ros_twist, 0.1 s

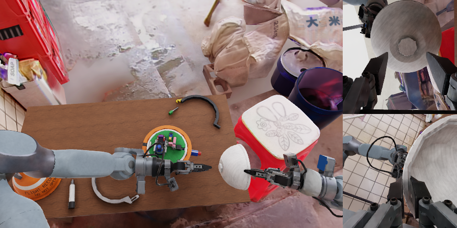R 293 -226 652, 30 95 -8, 48 -22 -85, 10. L 327 -109 596, -9 -99 -6, 17 4 -98, 48. Camera 103 31 1381, 50 -4 -87, -8 -100 0

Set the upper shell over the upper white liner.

right_twist: {linear: {x: 0.000, y: 0.000, z: 0.000}, angular: {x: 0.00, y: 0.00, z: 0.00}}
right_gripper: {position: 0.000}
left_twist: {linear: {x: 0.002, y: -0.004, z: 0.005}, angular: {x: 0.00, y: 0.00, z: 0.00}}
left_gripper: {position: 0.050}
